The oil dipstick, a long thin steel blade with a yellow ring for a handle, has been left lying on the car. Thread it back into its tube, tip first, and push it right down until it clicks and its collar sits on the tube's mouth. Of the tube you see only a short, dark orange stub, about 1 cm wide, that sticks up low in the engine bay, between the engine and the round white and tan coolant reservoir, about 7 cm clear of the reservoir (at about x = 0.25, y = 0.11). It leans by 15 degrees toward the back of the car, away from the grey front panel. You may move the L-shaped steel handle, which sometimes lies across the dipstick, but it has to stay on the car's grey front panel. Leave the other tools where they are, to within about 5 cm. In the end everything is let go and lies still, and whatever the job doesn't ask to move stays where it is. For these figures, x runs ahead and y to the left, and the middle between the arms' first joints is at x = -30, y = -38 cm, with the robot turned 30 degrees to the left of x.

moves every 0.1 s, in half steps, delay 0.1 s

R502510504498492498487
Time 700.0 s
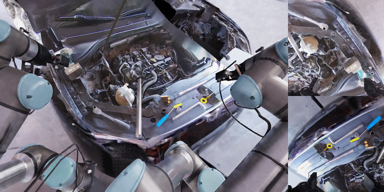C555 R591632363502589545400499506088 L411627378504586550400501506087

R502520508498484494487
R505544518493466488487
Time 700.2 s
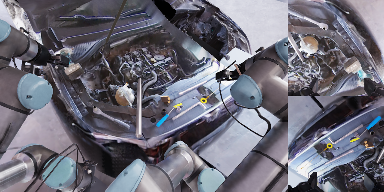C555 R591633363502589545400499506088 L411627378504586550400501506087

R508564528491452483490
R510586537488434475493
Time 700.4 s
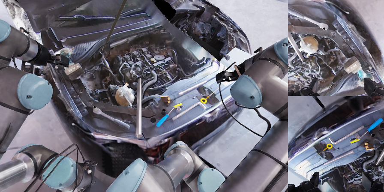C555 R591635364501590544400501500078 L411627378504586550400501506087

R513602545486422471500
R515614549484414467500
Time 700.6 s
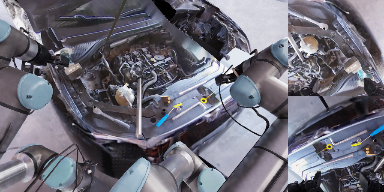C555 R592639366500591542401506487075 L411627378504586550400501506087

R515620551482408465500
R517624551482406465500
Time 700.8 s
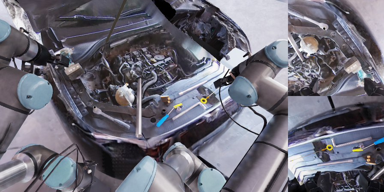C555 R593646369499592539405512470075 L411627378504586550400501506087

R517626553482404465500
R517626553482404465500
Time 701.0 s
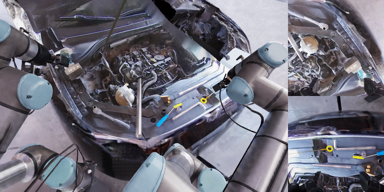C555 R594655373499594534417518447075 L411627378504586550400501506087

R515626553482404465500
R515626553482404465500
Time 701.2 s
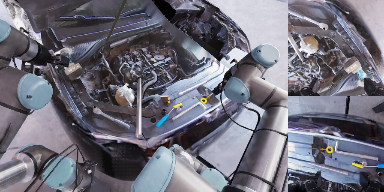C555 R595663376499595530431521431075 L411627378504586550400501506087

R515626553482404465500
R517626553482404465500
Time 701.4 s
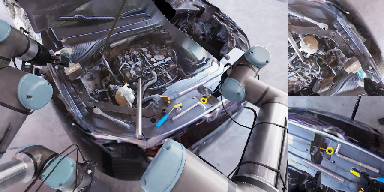C555 R596670379501596526448523418075 L411627378504586550400501506087

R517626553482404465500
R517626553482402465500
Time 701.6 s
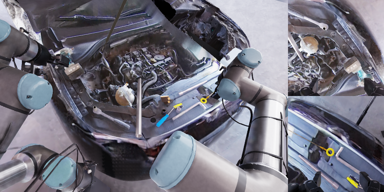C555 R597676381502597524462523410075 L411627378504586550400501506087

R517626553482402465500
R517626553482402465500
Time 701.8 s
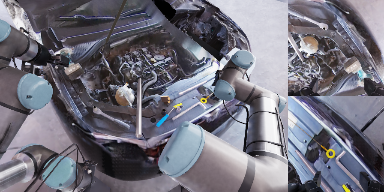C555 R598684385505598521483522404075 L411627378504586550400501506087

R517626553482404463500
R517624553482406465500
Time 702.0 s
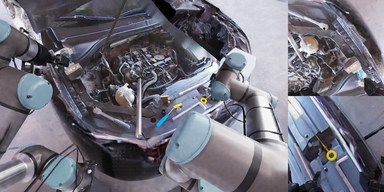C555 R599691388508598519504518402075 L411627378504586550400501506087

R517622551484408465500
R515610547484416469500
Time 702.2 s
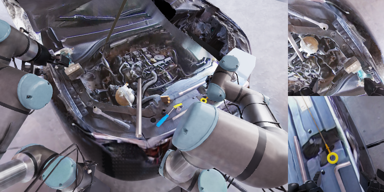C555 R600699391512598517525514404075 L411627378504586550400501506087

R513598541486424473500
R510576533489440479500
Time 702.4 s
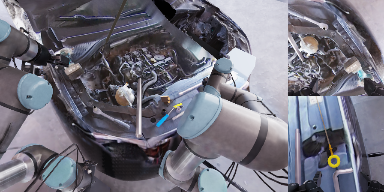C555 R601706394516597516543508410075 L411627378504586550400501506087

R508560526491454483500
R505538516493470488500
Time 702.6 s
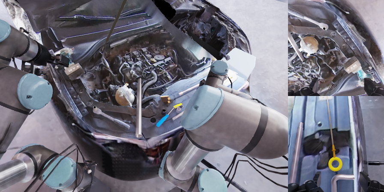C555 R602711396518597516555504417075 L411627378504586550400501506087

R503524510498482492500
R500512506498490496500
